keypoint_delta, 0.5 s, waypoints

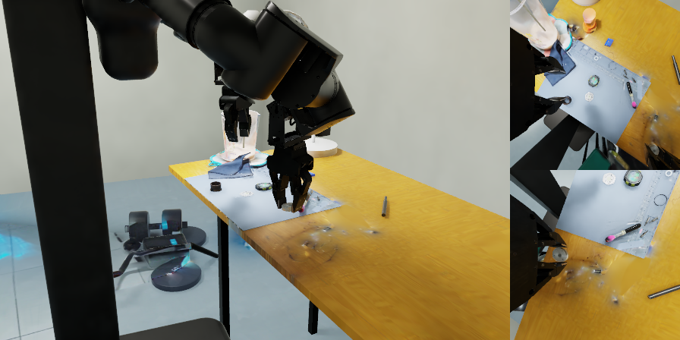R 77 416 966, 1 100 0, 76 -1 -65, 31. L -43 341 1258, 6 100 -2, -51 2 -86, 49. Camera 490, 0 33 94, 100 0 0

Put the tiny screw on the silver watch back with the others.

R458511555504500491492501512 L492453545517501493509498507
